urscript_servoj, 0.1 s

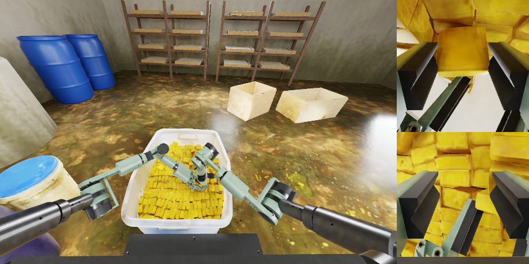R joints 142 -107 -114 -62 -5 100 137, 577 -67 288, 35 -18 -92, -93 2 -36, 41. L joints 39 96 -50 -41 -84 62 -116, 556 -33 262, -19 -73 -66, 98 -9 -19, 39. Torso joints 159. Base. Camera 102 -2 1027, 79 -2 -61, -1 -100 2
servoj([2.4829, -1.8727, -1.9930, -1.0798, -0.0896, 1.7521, 2.3924]) # right
rq_move(116) # right
servoj([0.6795, 1.6758, -0.8682, -0.7204, -1.4580, 1.0782, -2.0216]) # left
rq_move(123) # left
set_torso([0.159])
set_base([0.000, 0.000, 0.0000])

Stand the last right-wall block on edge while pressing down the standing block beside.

servoj([2.5114, -1.8623, -2.0139, -1.0483, -0.0395, 1.7676, 2.4057]) # right
rq_move(118) # right
servoj([0.6770, 1.6880, -0.8675, -0.7020, -1.4578, 1.0713, -2.0162]) # left
rq_move(136) # left
set_base([0.000, 0.000, -0.0003])
